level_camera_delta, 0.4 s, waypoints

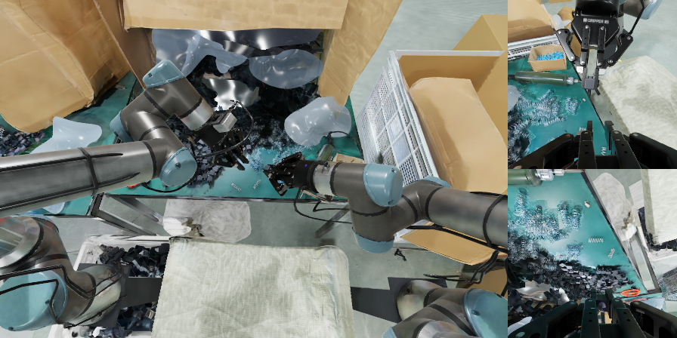R 35 575 281, -66 63 41, -53 0 -85, 16. L -46 578 306, 52 80 -29, -44 -4 -90, 21. Camera 745, -2 89 45, 100 2 0

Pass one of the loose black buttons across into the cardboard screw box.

R600520520490499484484 L390530490488431525500
